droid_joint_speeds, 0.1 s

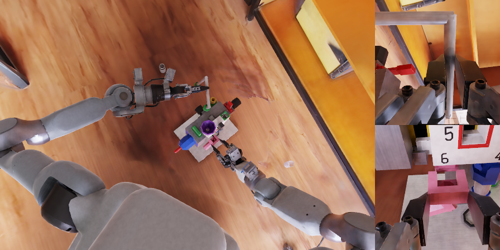R joints -4 47 -99 90 54 24 6, 354 -6 156, 33 80 -50, 92 -39 -1, 36. L joints 64 -30 2 -103 -119 18 19, 466 112 384, 60 -79 -14, -8 -24 97, 10. Camera 122 3 1427, 19 10 -98, 46 -89 0

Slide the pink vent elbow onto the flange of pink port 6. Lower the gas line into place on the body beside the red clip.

[0.00, 0.00, 0.01, 0.01, 0.01, 0.01, 0.00, 1.00, 0.11, -0.25, 0.02, -0.08, -0.14, -0.40, -0.10, 1.00]
